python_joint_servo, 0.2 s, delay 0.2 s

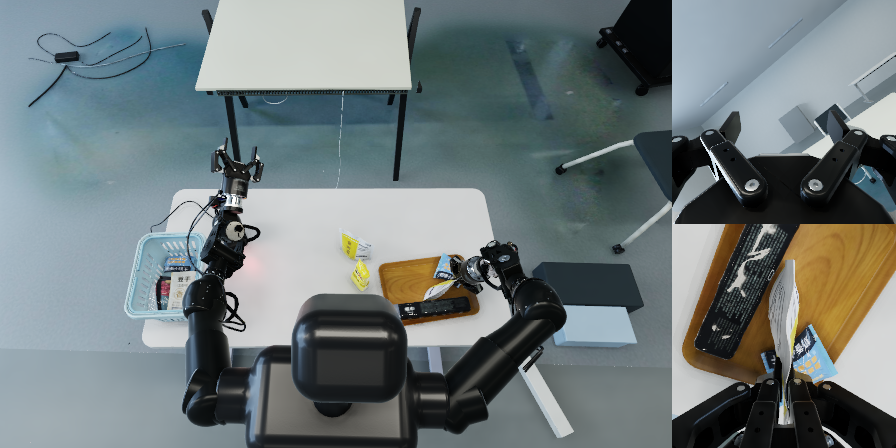R joints 88 -48 -43 68 11 26 -29, 397 -380 108, 19 12 -97, 77 60 22, 6. L joints -58 11 -48 -28 -12 -26 -23, 684 287 402, 93 -7 36, 18 -78 -60, 87. Camera -92 -5 1313, 49 1 -87, 3 -100 0
right.servo_j([1.537, -0.830, -0.746, 1.183, 0.187, 0.455, -0.501])
right.gripper.move(0.006)
left.servo_j([-1.005, 0.198, -0.833, -0.481, -0.212, -0.447, -0.402])
left.gripper.move(0.087)

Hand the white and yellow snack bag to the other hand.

right.servo_j([1.558, -0.838, -0.745, 1.199, 0.191, 0.447, -0.518])
right.gripper.move(0.000)
